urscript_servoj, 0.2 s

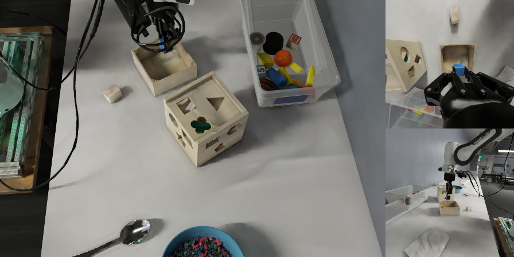R joints 6 -2 -6 -132 -2 130 -22, 505 2 118, -2 -2 -100, -42 91 -1, 29. Camera 533 -614 842, 3 45 -89, 100 -7 0
servoj([0.1094, -0.0301, -0.0980, -2.3034, -0.0302, 2.2733, -0.3802])
rq_move(170)

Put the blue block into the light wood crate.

servoj([0.1168, -0.0087, -0.1010, -2.2918, -0.0124, 2.2983, -0.4064])
rq_move(255)
